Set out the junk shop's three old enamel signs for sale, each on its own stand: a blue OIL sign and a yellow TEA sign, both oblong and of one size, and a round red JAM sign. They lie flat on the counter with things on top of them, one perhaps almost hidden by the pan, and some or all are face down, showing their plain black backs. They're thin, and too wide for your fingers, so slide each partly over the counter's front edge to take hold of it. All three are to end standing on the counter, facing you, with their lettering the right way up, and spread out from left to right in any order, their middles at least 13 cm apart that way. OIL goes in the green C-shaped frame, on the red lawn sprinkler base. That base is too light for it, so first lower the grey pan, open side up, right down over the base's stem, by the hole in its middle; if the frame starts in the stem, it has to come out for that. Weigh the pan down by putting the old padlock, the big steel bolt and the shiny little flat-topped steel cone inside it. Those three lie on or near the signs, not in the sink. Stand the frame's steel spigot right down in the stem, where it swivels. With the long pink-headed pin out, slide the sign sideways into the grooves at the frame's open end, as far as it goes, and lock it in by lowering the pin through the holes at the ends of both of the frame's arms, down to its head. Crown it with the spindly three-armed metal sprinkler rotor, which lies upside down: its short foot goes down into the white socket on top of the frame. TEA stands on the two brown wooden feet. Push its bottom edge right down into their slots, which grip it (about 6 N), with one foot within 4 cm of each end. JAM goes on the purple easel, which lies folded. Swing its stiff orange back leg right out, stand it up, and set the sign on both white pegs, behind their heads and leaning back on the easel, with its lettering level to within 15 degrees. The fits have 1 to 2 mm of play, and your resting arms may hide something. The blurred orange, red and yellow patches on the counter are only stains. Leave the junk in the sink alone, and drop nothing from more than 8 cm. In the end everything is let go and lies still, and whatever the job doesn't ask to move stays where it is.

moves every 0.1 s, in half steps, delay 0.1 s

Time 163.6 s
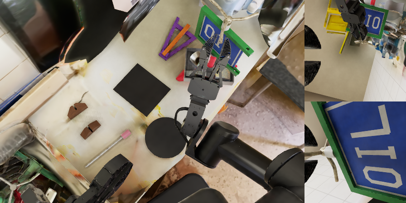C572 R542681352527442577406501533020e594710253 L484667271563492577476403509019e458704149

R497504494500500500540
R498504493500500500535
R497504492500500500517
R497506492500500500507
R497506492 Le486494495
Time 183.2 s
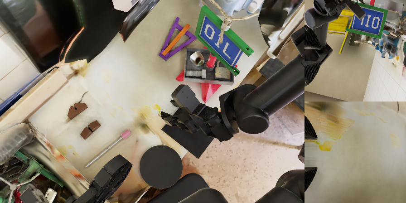C572 R510754325452578541564499577042e597643321 L484667271563492578476403510019e456703148

hold
hold
hold
R493498499500498503500e501502499
R478496494500490506500e500504500
R458492484500480508500e496506502
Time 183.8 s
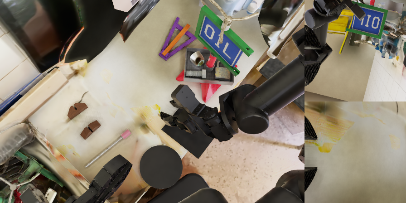C572 R507753323448577538560501580042e597644321 L484667271563492578476403510019e456703148

R438486476501472511500e492508503
R423482466502464515500e489512503
R414478458504456517500e485514505
R415478448502452515500e485516505
R418476445502448515500e485518505
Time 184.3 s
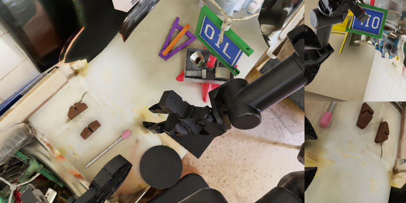C572 R489748313430569518531506595042e595646321 L484667271563492578476403510019e456703148

R426480441505444513500e483520504
R438484444508444510500e482522505
R449488449507444507500e480522504
R463496458509446502500e482524502
R475502472511452499500e483526501
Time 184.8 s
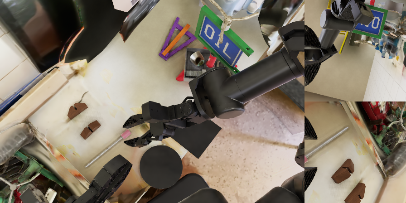C572 R475744298424563482479502598042e591651322 L484667271563492578476403510019e456703148

R485508487511456494500e484526499
R494512500511460491500e484526499
R499512516512466489500e487524499
R508514524511474485500e489524498
R510512533509480484500e490522496
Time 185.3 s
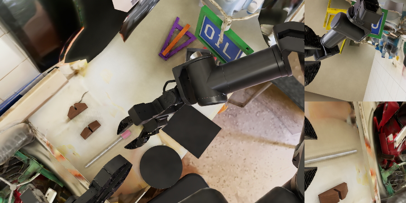C572 R475747298440572465446496584042e587657322 L484667271563492578476403510019e456703148

R512510538508484485500e491520498
R512508538506488487500e493518496
R514506535505492488500e496516496
R513504531504494490500e497514497
R510504525502498491500e497510497
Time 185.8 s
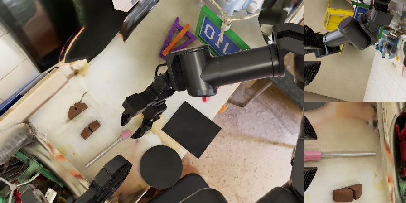C572 R479749306454581463436499577042e586661322 L484667271563492578476403510019e456703148

R504502514e496506499
R502502504e499504499
hold
hold
hold
